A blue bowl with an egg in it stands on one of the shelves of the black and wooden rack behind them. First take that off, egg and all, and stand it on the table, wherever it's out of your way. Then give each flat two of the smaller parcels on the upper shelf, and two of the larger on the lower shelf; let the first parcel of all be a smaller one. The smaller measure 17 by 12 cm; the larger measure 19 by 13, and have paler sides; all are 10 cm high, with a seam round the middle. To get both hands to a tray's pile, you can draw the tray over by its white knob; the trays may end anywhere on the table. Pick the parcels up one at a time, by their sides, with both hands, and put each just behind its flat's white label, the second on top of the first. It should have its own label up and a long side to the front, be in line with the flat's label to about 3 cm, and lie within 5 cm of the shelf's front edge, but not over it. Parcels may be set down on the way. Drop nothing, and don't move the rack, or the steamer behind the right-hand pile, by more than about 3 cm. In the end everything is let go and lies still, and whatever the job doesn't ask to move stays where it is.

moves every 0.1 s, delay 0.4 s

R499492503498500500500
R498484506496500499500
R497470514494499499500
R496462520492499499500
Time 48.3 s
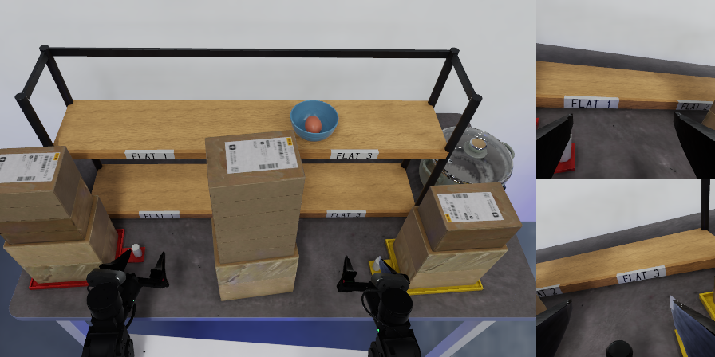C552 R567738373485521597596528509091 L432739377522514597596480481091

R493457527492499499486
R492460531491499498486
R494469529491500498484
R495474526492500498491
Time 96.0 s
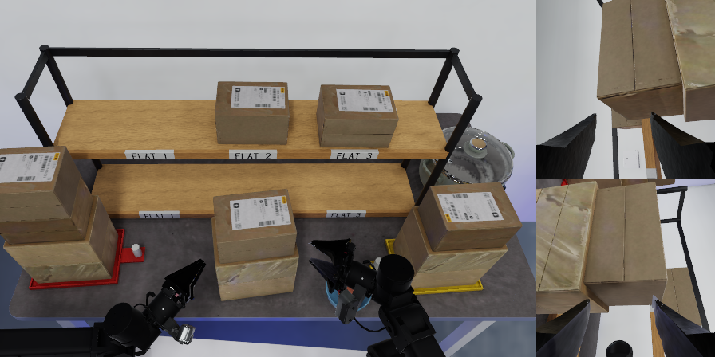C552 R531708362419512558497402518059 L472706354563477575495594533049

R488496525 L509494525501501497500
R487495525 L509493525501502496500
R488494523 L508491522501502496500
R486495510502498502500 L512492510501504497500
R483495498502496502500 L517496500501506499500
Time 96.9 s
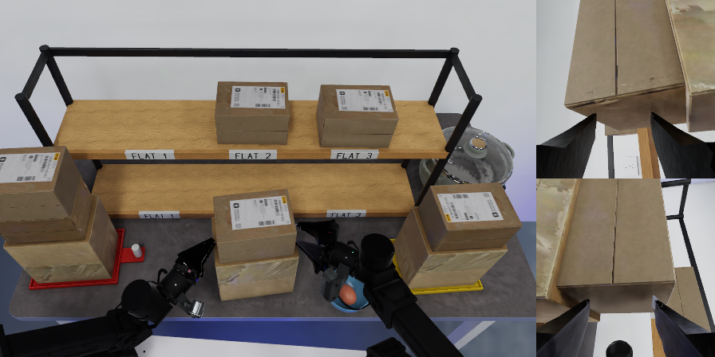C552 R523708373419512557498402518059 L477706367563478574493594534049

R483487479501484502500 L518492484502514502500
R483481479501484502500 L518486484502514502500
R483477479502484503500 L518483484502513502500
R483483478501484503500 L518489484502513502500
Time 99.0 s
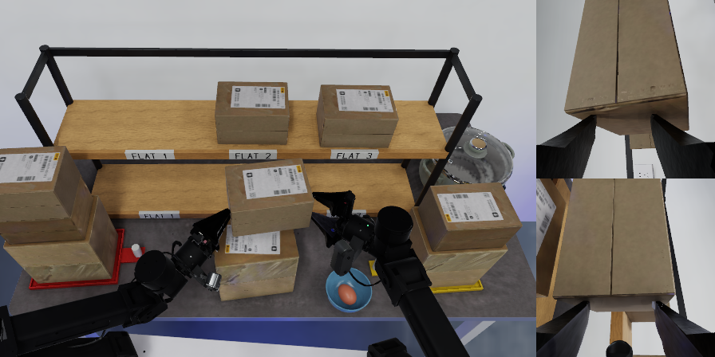C552 R531687382424511564499401516059 L487685375563475574495593535049

R495470490501483502500 L540480502501511502500
R494470490501483502500 L541480502501511502500
R494470490501483502500 L542481502501511502500
R494470490501483502500 L543482501501511502500
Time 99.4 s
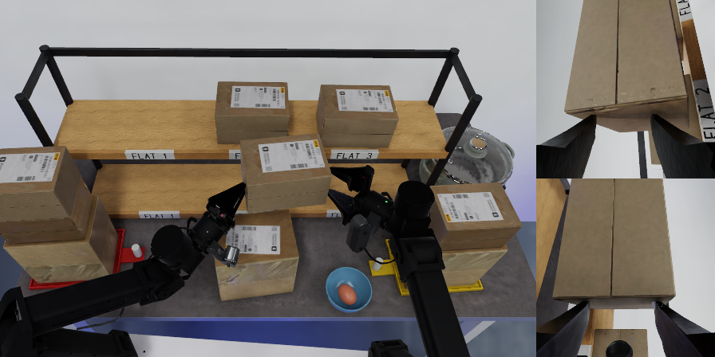C552 R539675388427511568499401516059 L495673382561474575496593536049

R494471490501483502500 L544484501501511503500
R494472491501483502500 L546485502501511503500
R494473493501483502500 L547487503501511503500
R494475495501482502500 L548489503502511503500
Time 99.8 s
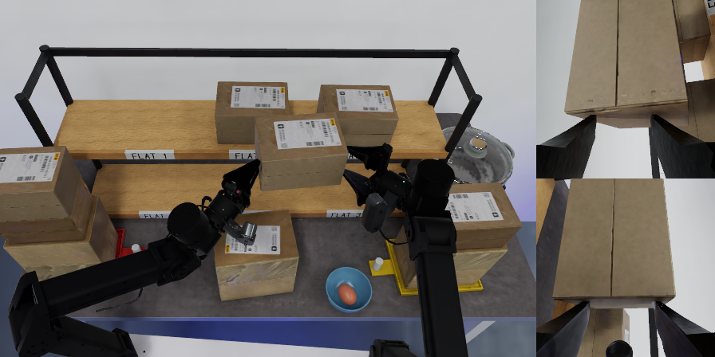C552 R546665394430511570500401516059 L502663389558473577497593536049

R494478497501482502500 L549493505502511503500
R494481499501482502500 L550496507502512504500
R493486501501482502500 L551500509501512504500
R493488502502482503500 L552503509501512504500
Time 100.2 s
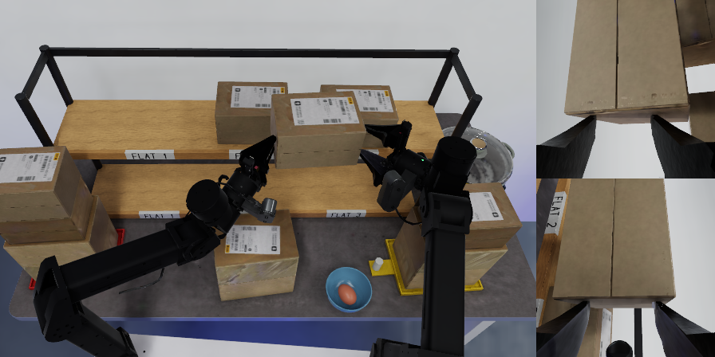C552 R554656400432512573500401516059 L510654396555471578497593536049

R492490503502481503500 L553506510501512503500
R491490503502480502500 L553507509502512503500
R491491504502480502500 L553509509502512503500
R490493504502480502500 L554511509501512503500
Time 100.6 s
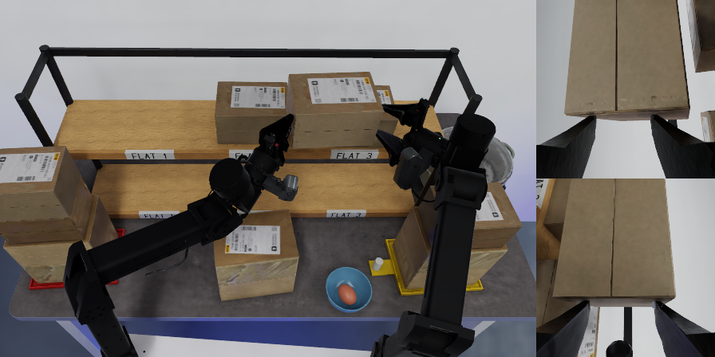C552 R563651409434512574500401516059 L518649406552470580497593536049

R489495504502480503500 L555515509501512504500
R488496504502479503500 L556516508501512504500
R487497504502479503500 L556518508501513504500
R486499504502479503500 L556521508501513504500
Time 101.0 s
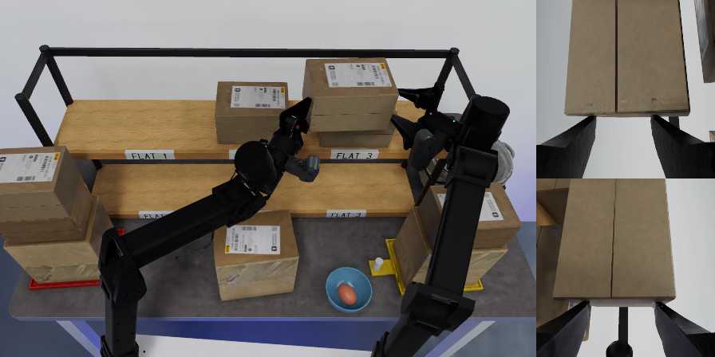C552 R572650419436512576500401516059 L527648417549469582497593537049

R480500498502479503500 L550521501501513504500
R476500493502479503500 L546522494501513505500
R470501486503479503500 L540523487501514505500
R467503482503479503500 L537525483501515505500
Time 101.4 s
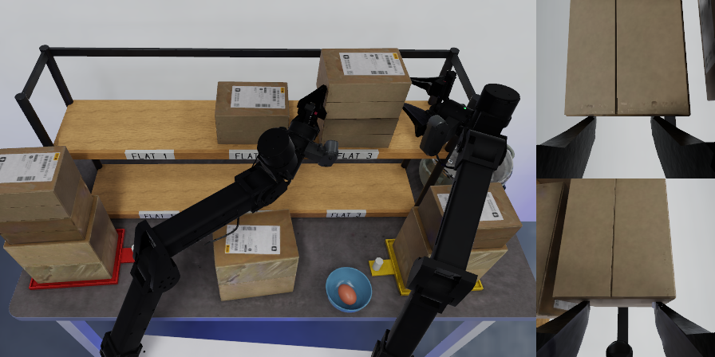C552 R580651430436512576500401516059 L536649428545468583498593537049

R469502484503482502500 L531522484501513504500
R472498485502484502500 L527516486501511503500
R478498490502488501500 L518510490500506502500
R484500494501491501500 L512508494499503501500
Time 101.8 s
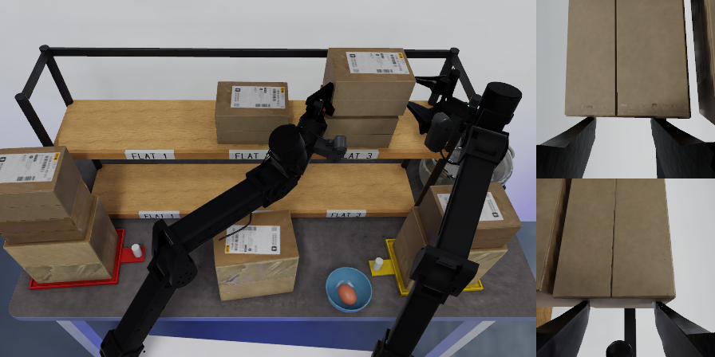C552 R584656434436512576501401517059 L539653433544468584498593536049

R488501497500493500500 L507506497499501500500
R488501497500494500500 L509505497
R492501498500495500500 L505505497500502500500
R496502499500496500500 L502504498500502500500
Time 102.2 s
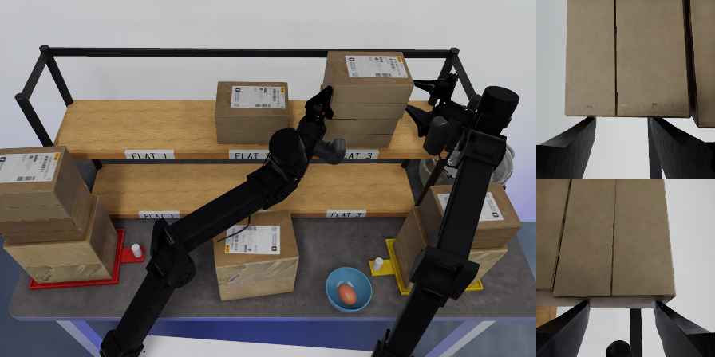C552 R584657434436512576501401516059 L539655433542468585498593536049

R499502500500497500500 L500503499500501500500
R501502501 L498501500500500499500
R503503501500498501500 L496501502
R504505502499499501500 L494501503500499498500
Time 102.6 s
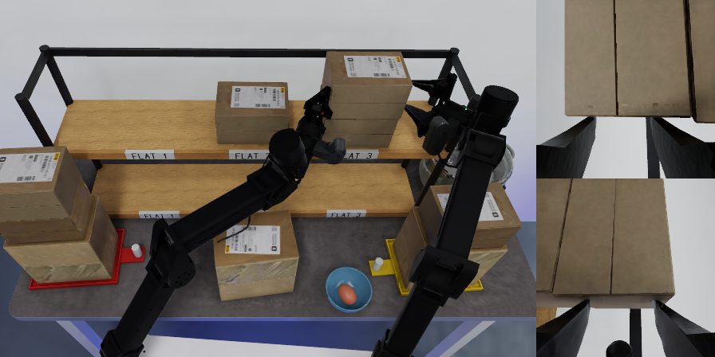C552 R583657434436513575500401516059 L538656433541469586497594535049

R505505502499500500500 L493502504499498498500
R505505502 L495503504
R504505502 L497504504
R502505503 L499505504
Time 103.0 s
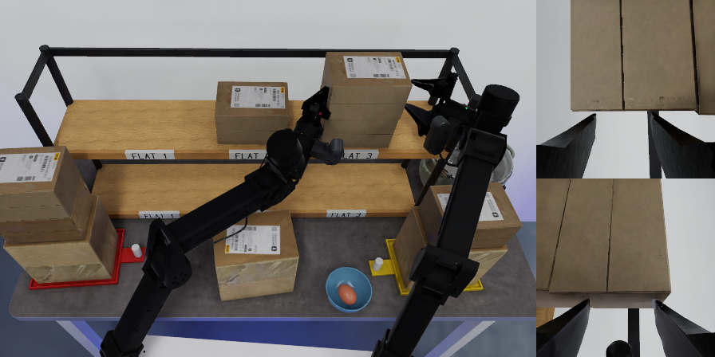C552 R584657434435512575499401515059 L537655432541468586498593536049

R502505502 L500505504
R502506502 L500505504
R502505502 L500505504
R501504501 L500504503
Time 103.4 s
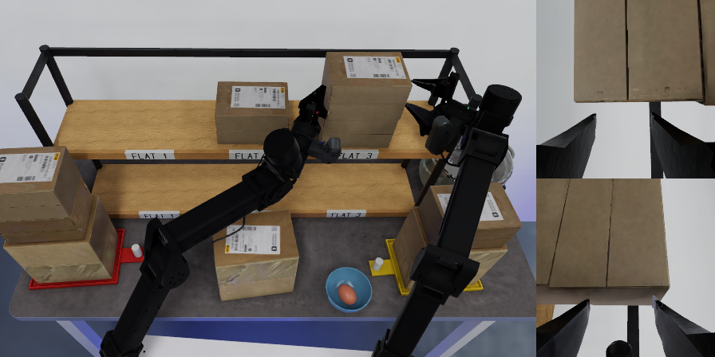C552 R585657434435512575499401515059 L535654432540468586499593536049

R500502500 L501503502
hold
hold
hold
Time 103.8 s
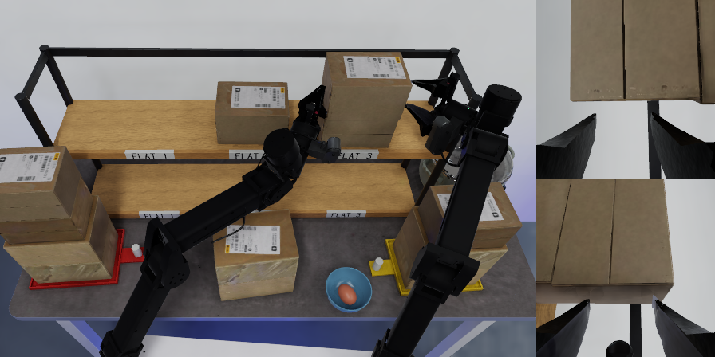C552 R585658435435513575499401516059 L535655433540468586499594535049

hold
hold
hold
R502505494 L494504494498499501500
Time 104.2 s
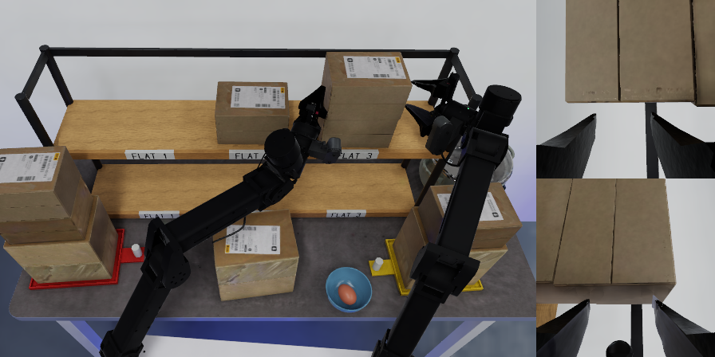C552 R585658435435513575499401516059 L535655433539468586499594535049

R504510487 L489508487495499501500
R503512481500500500500 L483510479493499500500
R501513478 L480510474493499499500
R496514478 L478513473493499500500
R493515479 L478515473492499500500
R488515481 L478515474493499500500
R485515483502499500500 L478515474493499500500
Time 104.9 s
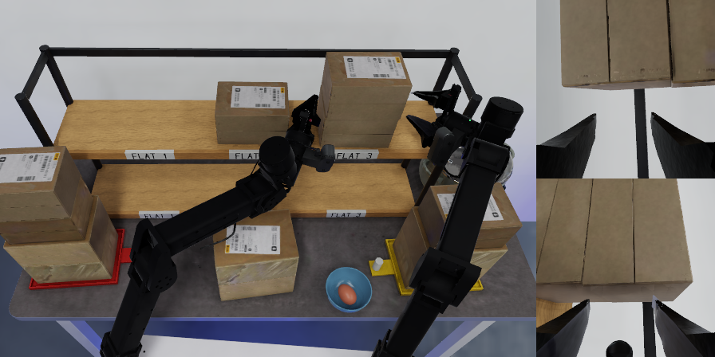C552 R586663429435514575501402519059 L530659428538475589497596528049

R482515486 L478516475494499500500
R481515487502499500500 L478516474494499500500
R481515488 L478516474494499500500
R481515488501499499500 L478515474494500500500
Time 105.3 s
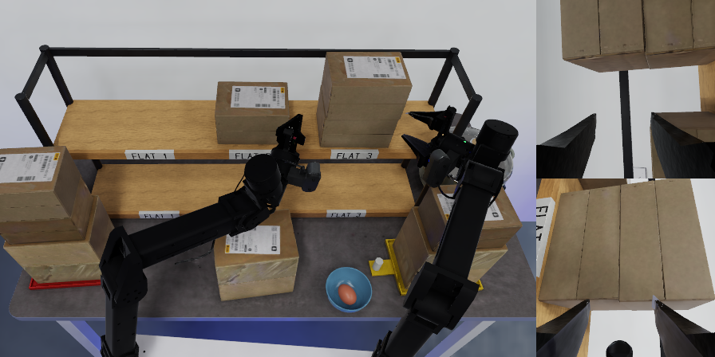C552 R583670421435514574501402518059 L522665418536484592496598519049

R481515488 L477516475495500500505
R480516488502500499500 L477517475495500500505
R480517489502500499500 L478518475495500500500
R480516489502499499500 L478517475495500500500
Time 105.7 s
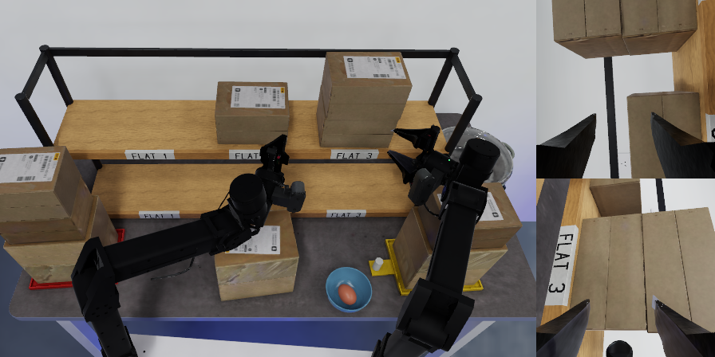C552 R576677415432513573500402517059 L513672408535491593495599511049

R481516488502499500495 L478518475496500499500
R481516488502499500495 L477518475496500499500
R481516488 L477517475496500499500
R482517488502500500500 L477516476496500499500
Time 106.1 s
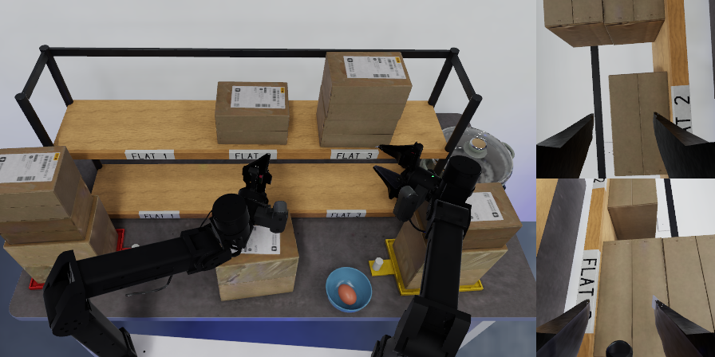C552 R568685410431513571499401517059 L505678399534497594495600505053

R482517488502500500500 L477518476497500500500
R482517488503499500500 L477520476497500500500
R483517487503499500500 L477520477497500500505
R483518487503499500500 L476519477497500499505
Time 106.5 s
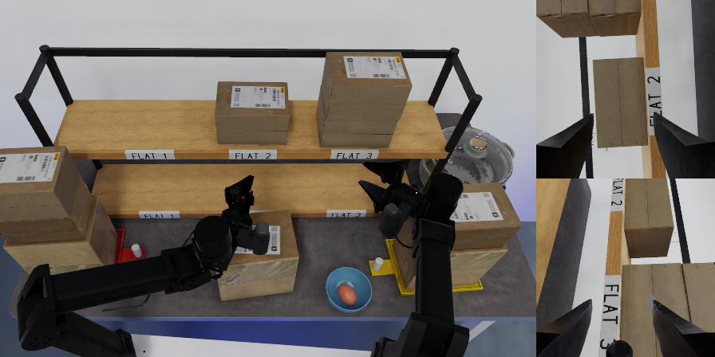C552 R560693404429512570499401516054 L496684389535501594496600500053

R483518486503499500500 L477520478497500499500
R483518486503499501500 L477521478
R484517486503499501500 L478522478498501499500
R484517485503499501500 L478522479497501499500
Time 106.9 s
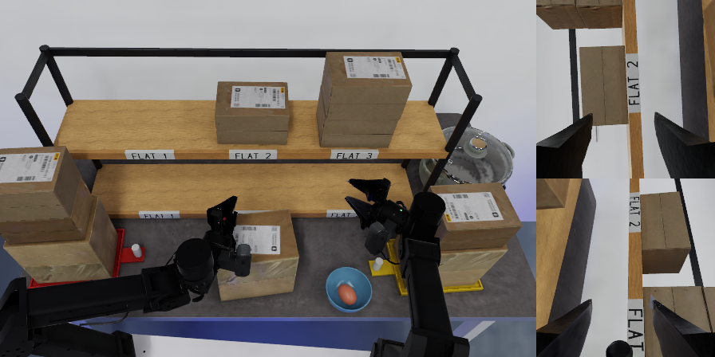C552 R553701398427511568498401514054 L487692380534505594497600496056

R484517485503499501500 L480524480497501498500
R484517485503499501500 L481527481497501498500
R484517484503499501500 L484530482498502498500
R485517484503499501500 L486531483498502498500
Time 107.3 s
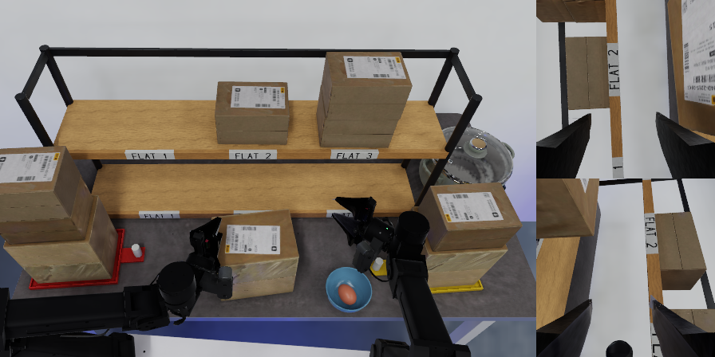C552 R546710392425509565499401513054 L479700372535507593497600493058

R486516484503499501500 L491532485497502498500
R487514485503499501500 L494529487497502497500
R492507491 L496519491498502497500
R494504492 L497515493498502496500
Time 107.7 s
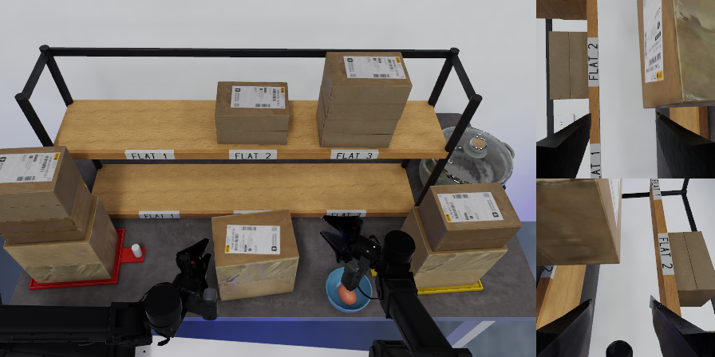C552 R539719385422508563499401511054 L473711365537510592498599490058

R494504492502500501500 L498514493498502496500
R494506492 L498516493498502497500
R495504494 L498512494498501497500
R497501497 L499507496
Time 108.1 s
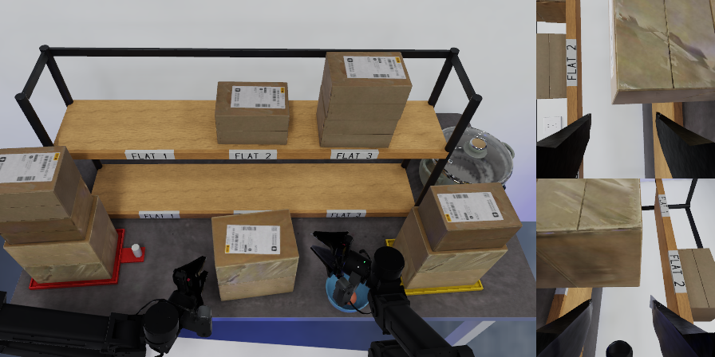C552 R535726379420507560499401510054 L471722360539513591499599487058

R499500499501501500500 L499506497
R499500498 L499507496499501498500
R498501497502500501500 L499507496
R497502497 L499507497
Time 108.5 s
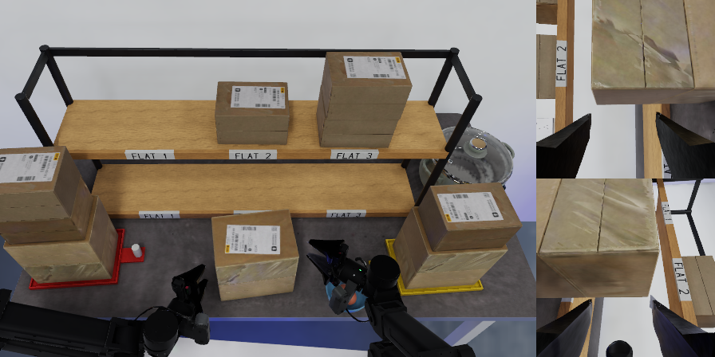C552 R532729375420507559499400510054 L471727358541514590501599485058

R498500498 L499507497499501499500
R498499498 L500506497
R499498499 L500504498
R501497501 L500502499
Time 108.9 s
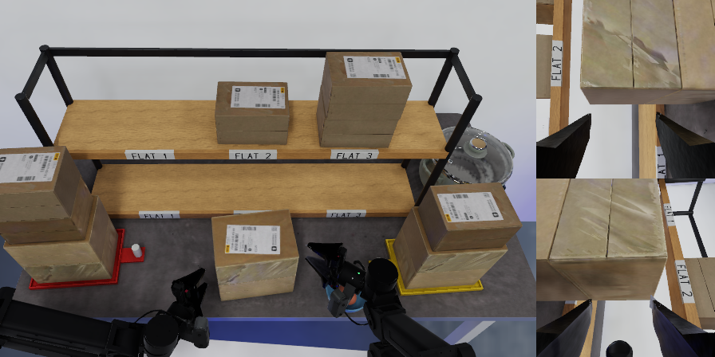C552 R531731374419507559499401510054 L470730357542514590501599484058

R501496502
R501496502
R501496502
R501496502
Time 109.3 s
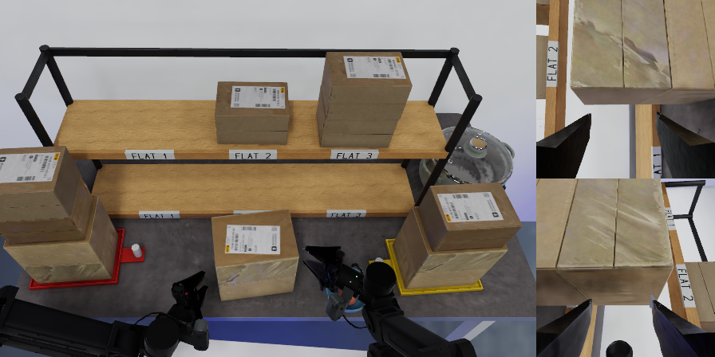C552 R530732373419507558499400509054 L470732357542515589501599483058

R501497501
R500498501
hold
hold
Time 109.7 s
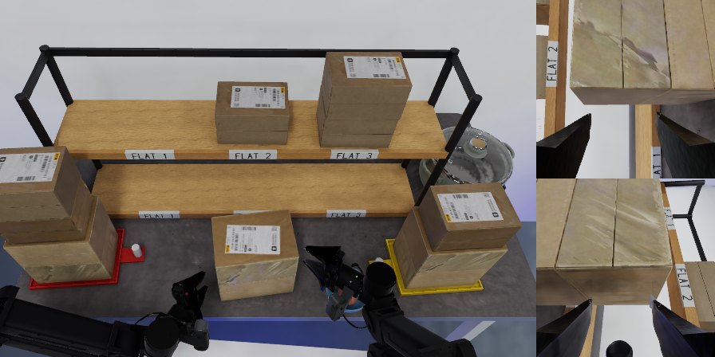C552 R530732373419506559499400509054 L470732356542515589501599483058

hold
hold
R497500500499499500500 L503499508
R494499500 L506499516
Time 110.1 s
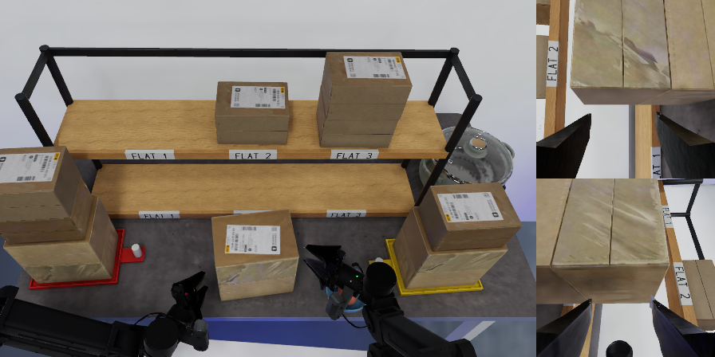C552 R531731373420505559499400508054 L470732356543515589502599483058

R493501499499499499500 L510499521
R492502499 L512498522500501499500
R488501496500497500500 L519496512500504498500
R484501493500495500500 L524495501500507498500
R485499487501491501500 L525494493500512497500
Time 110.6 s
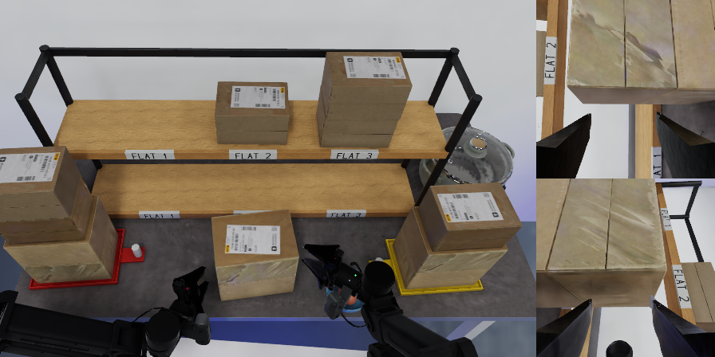C552 R529730373419505558500400508054 L471732361541515590502598482058

R486498483500487501500 L525494489500515497500
R483497477500484501500 L530494485499519496500
R483493477501484501500 L529489485500518496500
R484488478502484502500 L528485485500518495500
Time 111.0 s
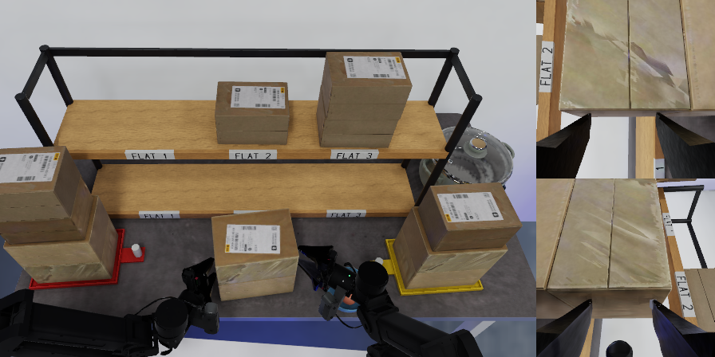C552 R526731372418506557499400509054 L475732365542515589503598482058

R484482479502484502500 L527479485500517495500
R484478479502484501500 L527475485499517496500
R484484479502484501500 L526480486499516496500
R484492478501484501500 L526489485499517496500
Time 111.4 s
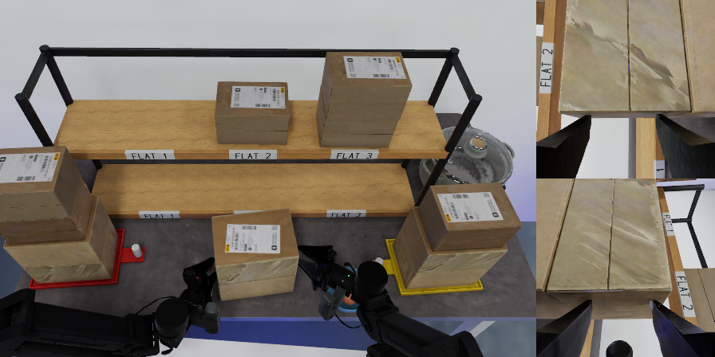C552 R525730372418506557499400509054 L476732365543515589503598482058

R484496477502484501500 L526493485499517496500
R484495477502484501500 L526492485500517496500
R484495478502484501500 L526492485500517496500
R484495478502484501500 L526492485500517496500
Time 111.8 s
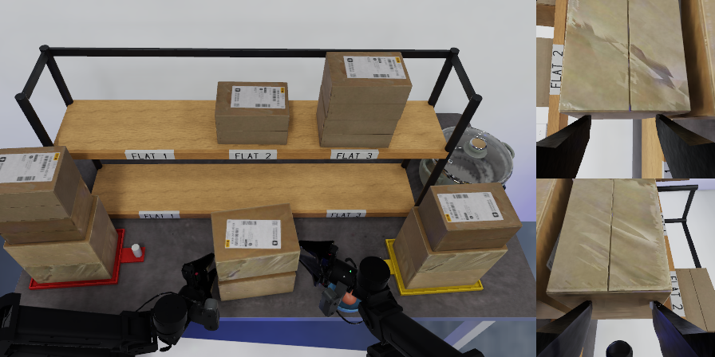C552 R526726373418506557499400509054 L476727365543515589503598482058

R484495478502484501500 L526492485499517496500
R484495478502484501500 L526492485499517496500
R484495478502484501500 L526492485499516496500
R484495478502485501500 L526492486500516496500
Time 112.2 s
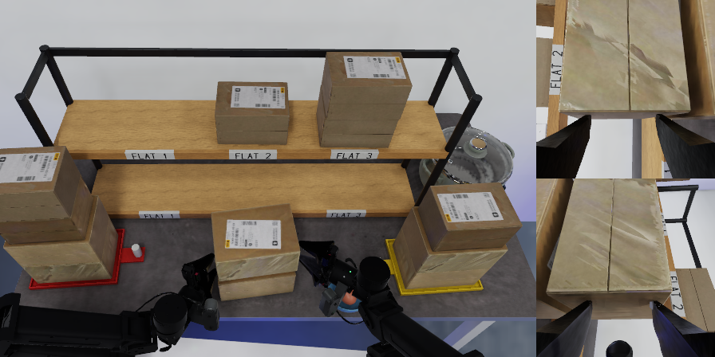C552 R526726372418506557499400509054 L476727365543515589503598482058

R484495478502485502500 L526492486500516496500
R484495479502485502500 L526491486500516495500
R484494479502484502500 L525491486500516496500
R484486483502485501500 L526483491500516496500
R484478486502486501500 L526475495500516496500
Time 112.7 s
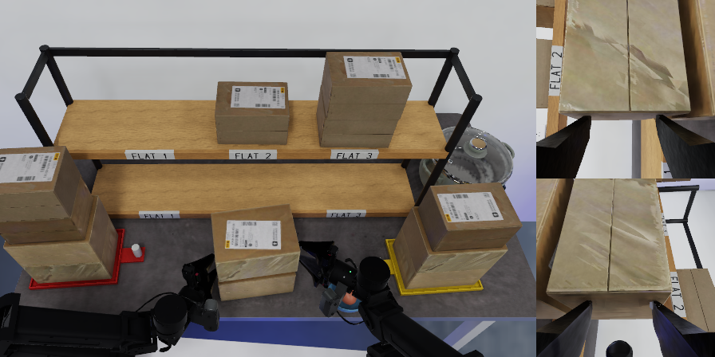C552 R526726372418506557499400509054 L476727365544515589503598482058

R484465492502487501500 L528462501500517496500
R485458497502489501500 L530455504500518497500
R485450499501490501500 L531447505500519497500
R484447500501491500500 L532444505500521497500
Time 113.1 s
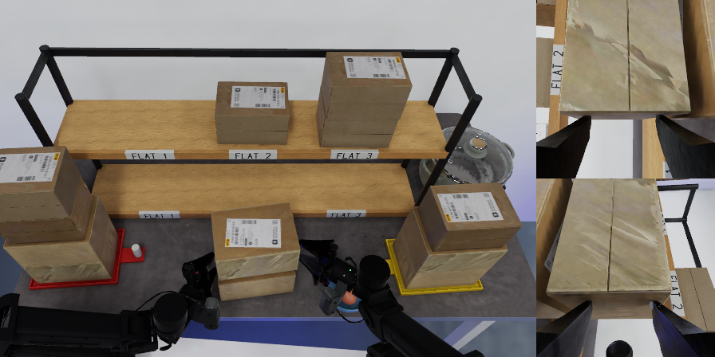C552 R525724373418506557499400509054 L476725366543515589503598482058

R484446499500491500500 L532443504500523497500
R483447499500492500500 L532444503500523498500
R482448498500492500500 L532445501500523498500
R481449498499492500500 L533446501500524498500
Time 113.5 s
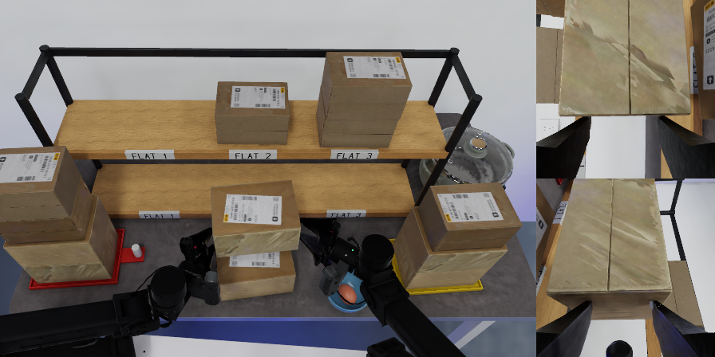C552 R525707380421504561500400507054 L475709374540514591504599483058

R480449497499492500500 L533446501500524499500
R480450497499492500500 L533446500500525499500
R478451499499492500500 L533448501500525499500
R477452501499492500500 L533449502500525498500
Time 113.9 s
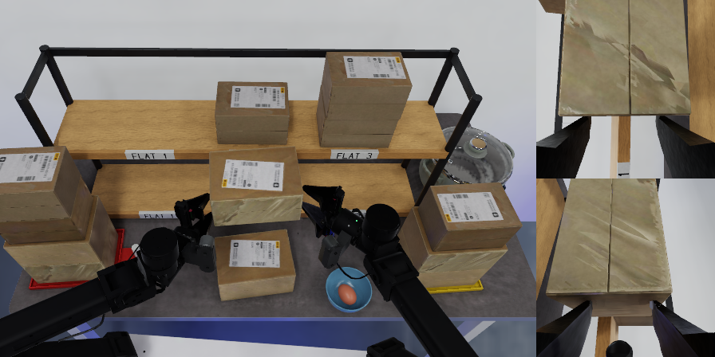C552 R525686386425504566500400506054 L475688383543513590504599484058

R477459503498492500500 L534456504499525498500
R476466505498492500500 L534462505499525499500
R475477509498492500500 L534473508500524499500
R473484512499491500500 L533481510500523499500
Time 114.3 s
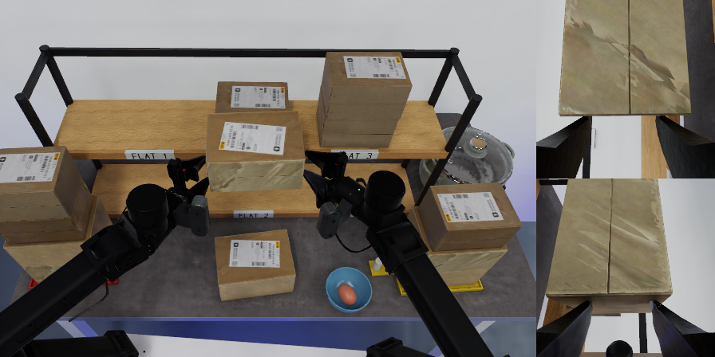C552 R525665392431504572500400506054 L474666390546512588503599484058

R472492515499490500500 L533488513500522498500
R471495517499490501500 L533491515500522498500
R471498518499490501500 L534494516501523498500
R469499518500489501500 L534495516501523498500
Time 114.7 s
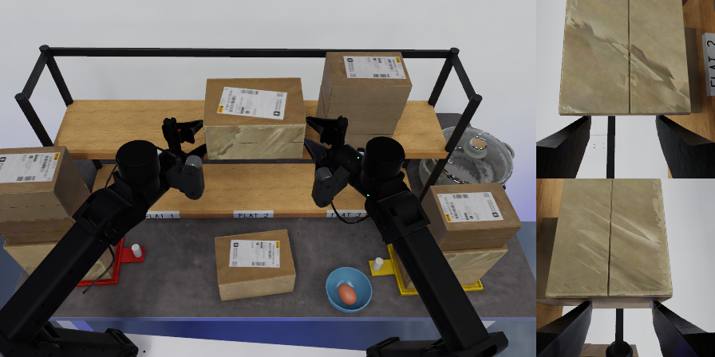C552 R524651401438504578500400506054 L474653400549513586502599484058

R468500518500489501500 L534496515502523498500
R467501517501488501500 L534496514502523497500
R466502517501488501500 L534497513503523497500
R465503517501488501500 L534498513503523497500
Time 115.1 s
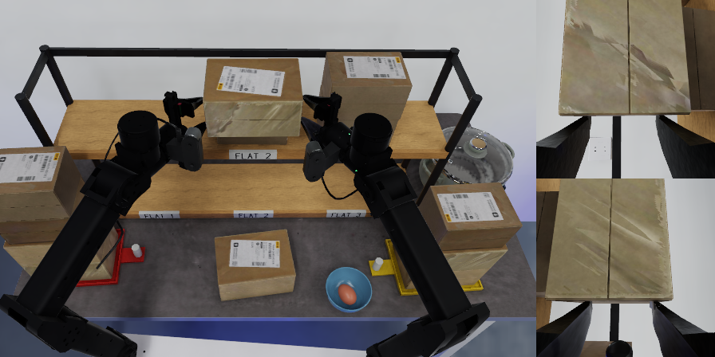C552 R523649414444506583500400507054 L473650414550514585501599483058

R464505513501488501500 L535498508503524497500
R464505509501487501500 L536499504503524497500
R465507498501485502500 L537502492503523497500
R466510489502483502500 L538505483503522497500
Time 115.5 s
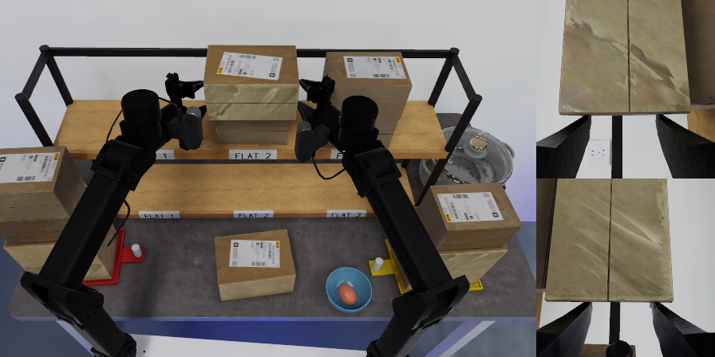C552 R522650427450507586500400508054 L472652427551515585501598482058

R470509487501485501500 L534504481503520498500
R473505490501487501500 L530501484502517498500
R481504493501492501500 L523500489501513499500
R488504496500496500500 L517500493501509500500
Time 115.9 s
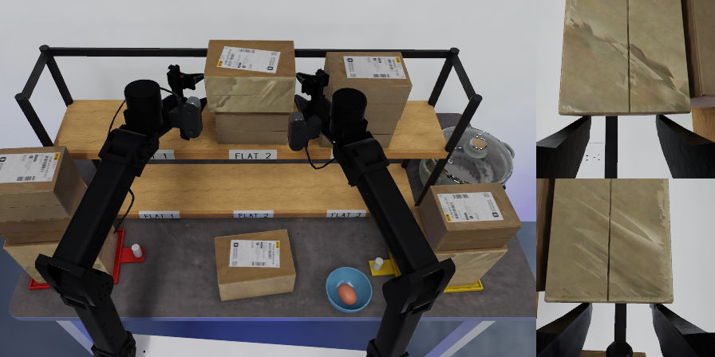C552 R522654435454508588500400509054 L471656436553515584501598482058

R492503499500498500500 L512501495501506500500
R496503500500498499500 L508501496501505500500
R498502500500498499500 L505500498500504500500
R500502500500499500500 L502500499500503500500
